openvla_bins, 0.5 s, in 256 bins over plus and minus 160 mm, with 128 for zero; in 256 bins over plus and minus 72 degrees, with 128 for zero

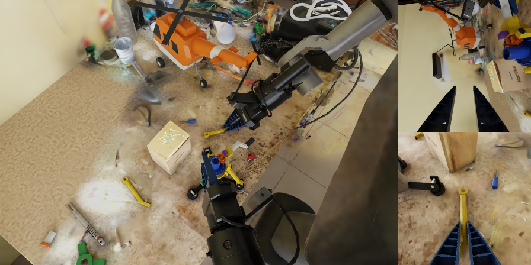R 93 -15 816, -66 55 51, -31 -82 48, 10. L 12 71 547, -24 -78 58, -9 61 78, 28. Camera 733, 0 -48 -88

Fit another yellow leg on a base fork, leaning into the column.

157 130 41 107 135 122 0 128 127 128 128 128 128 71
